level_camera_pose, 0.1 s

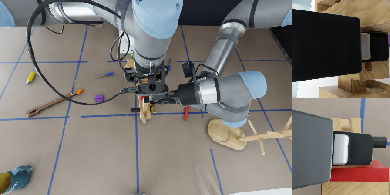R 14 413 256, -3 99 17, -99 -1 -11, 67. L 30 415 177, -89 46 2, 46 87 17, 34. Camera 703, 4 91 41, 100 -5 0
R503603314497599517401499489067 L507604294411546502546587517034

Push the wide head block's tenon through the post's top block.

R504603313497599517401499489027
